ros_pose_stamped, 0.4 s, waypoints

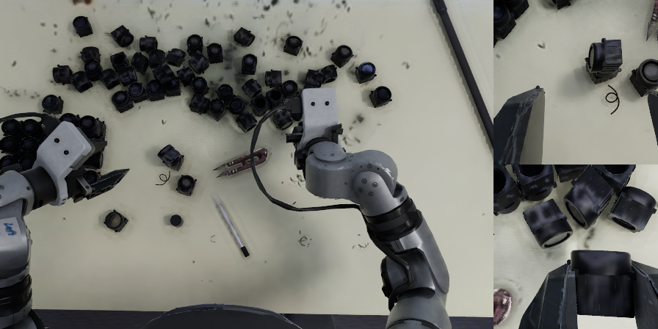R 343 -98 69, 60 5 -80, 8 -100 0, 26. L 271 201 136, 51 -57 -65, -74 -68 1, 50. Camera 117 -1 731, 24 0 -97, 2 -100 0
right_pose: {position: {x: 0.3429, y: -0.0977, z: 0.0692}, orientation: {x: -0.948, y: -0.036, z: -0.317, w: 0.013}}
right_gripper: {position: 0.0256}
left_pose: {position: {x: 0.2711, y: 0.2006, z: 0.1364}, orientation: {x: 0.833, y: -0.362, z: 0.381, w: 0.174}}
left_gripper: {position: 0.0501}

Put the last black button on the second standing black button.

right_pose: {position: {x: 0.3309, y: -0.0138, z: 0.0823}, orientation: {x: -0.908, y: -0.223, z: -0.339, w: 0.098}}
right_gripper: {position: 0.0199}
left_pose: {position: {x: 0.2710, y: 0.2027, z: 0.1374}, orientation: {x: 0.833, y: -0.360, z: 0.382, w: 0.172}}
left_gripper: {position: 0.0499}
